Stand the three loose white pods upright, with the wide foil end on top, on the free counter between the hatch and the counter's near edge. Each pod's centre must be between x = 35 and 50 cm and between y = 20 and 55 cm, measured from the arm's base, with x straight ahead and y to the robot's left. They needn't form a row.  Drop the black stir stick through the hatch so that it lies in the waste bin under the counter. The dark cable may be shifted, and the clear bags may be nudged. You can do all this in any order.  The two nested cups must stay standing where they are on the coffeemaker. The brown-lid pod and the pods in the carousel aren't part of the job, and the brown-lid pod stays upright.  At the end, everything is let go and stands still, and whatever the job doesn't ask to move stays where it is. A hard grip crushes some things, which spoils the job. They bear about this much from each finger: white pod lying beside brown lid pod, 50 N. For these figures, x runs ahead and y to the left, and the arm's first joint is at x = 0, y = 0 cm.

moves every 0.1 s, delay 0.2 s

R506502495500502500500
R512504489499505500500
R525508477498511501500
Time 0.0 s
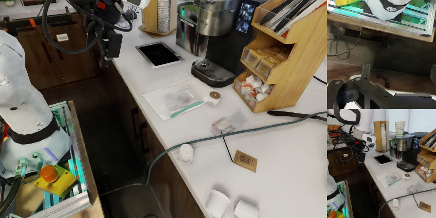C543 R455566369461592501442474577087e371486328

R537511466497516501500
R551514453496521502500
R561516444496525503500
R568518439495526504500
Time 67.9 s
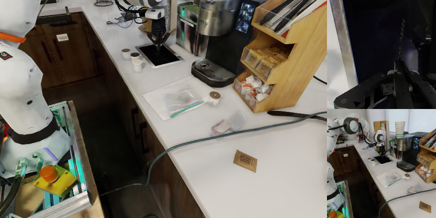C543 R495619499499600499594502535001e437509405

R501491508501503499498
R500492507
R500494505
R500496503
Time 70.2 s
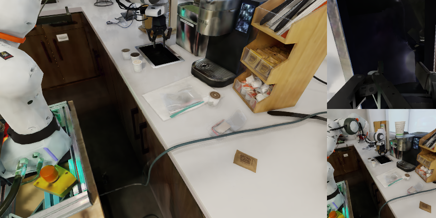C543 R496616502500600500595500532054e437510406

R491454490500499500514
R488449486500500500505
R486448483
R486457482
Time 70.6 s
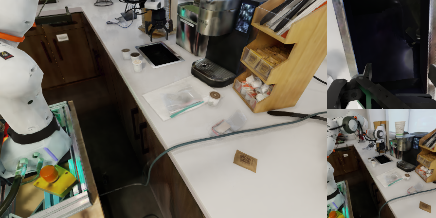C543 R495607502500600500595500532082e436507404

R486467481
R489482483
R491493485
R493499488
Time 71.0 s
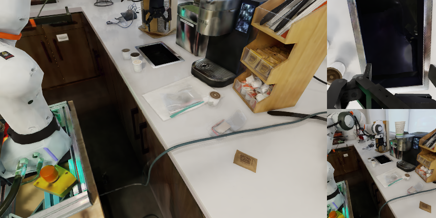C543 R493594500500600500595500532082e433502400

R494501489
R495500491
R495498492
R495498493
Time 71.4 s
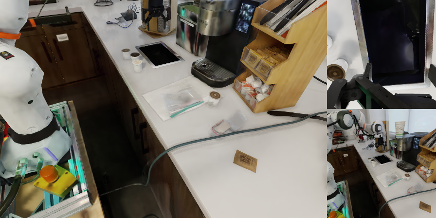C543 R493593499500600499595501532082e432500399

R496498495
R498499497
hold
R501501501
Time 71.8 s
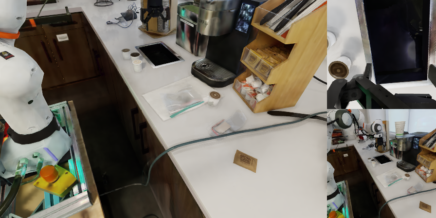C543 R491592496499600499595501532082e431499398

R502502502
R502502503
R502501503
R501501502
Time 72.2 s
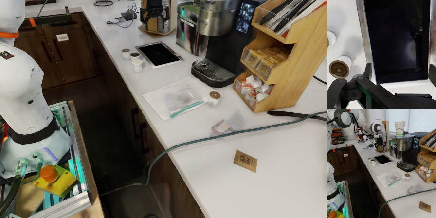C543 R491592496500600500595500532082e431498397

R501501502
R501501502
R501501502
R501501502
R502501502
R502501502
R502501502
R502500502
R502500502
R502500502
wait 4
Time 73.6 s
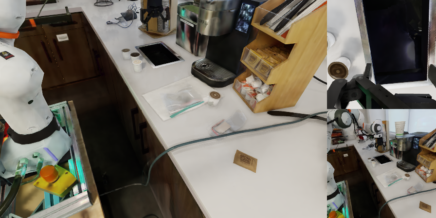C543 R491593497500600500595500532082e431498397

hold
hold
hold
hold
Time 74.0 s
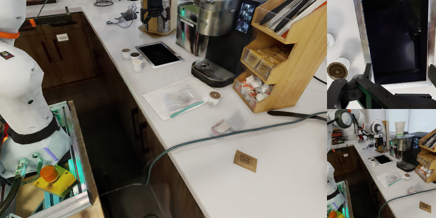C543 R492593497500600500595500532082e431498397

hold
hold
hold
hold
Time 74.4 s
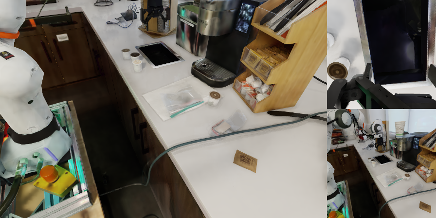C543 R492593497500600500595500532082e431498397

hold
hold
hold
hold
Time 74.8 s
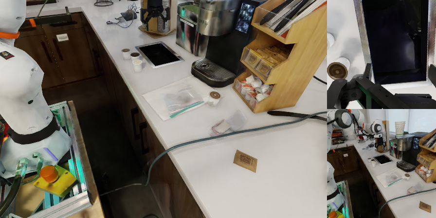C543 R492593497500600500595500532082e431498397

done
